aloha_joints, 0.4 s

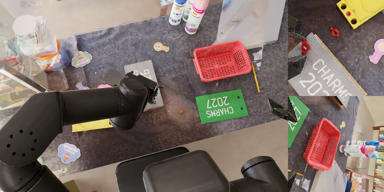R joints 22 -23 -71 -151 5 74 96, 269 -447 194, 77 30 -57, 37 -93 1, 95. L joints -130 17 -122 -121 -129 -38 48, 353 16 81, 0 0 -100, 75 -66 0, 33. Camera 166 54 931, 25 -6 -97, -25 -97 0
[-2.268, 0.300, -2.138, -2.107, -2.247, -0.664, 0.834, 0.35, 0.377, -0.408, -1.247, -2.634, 0.085, 1.288, 1.676, 1.00]

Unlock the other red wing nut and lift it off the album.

[-2.220, 0.266, -2.034, -2.049, -1.937, -0.962, 0.654, 0.24, 0.377, -0.408, -1.247, -2.634, 0.085, 1.288, 1.676, 1.00]
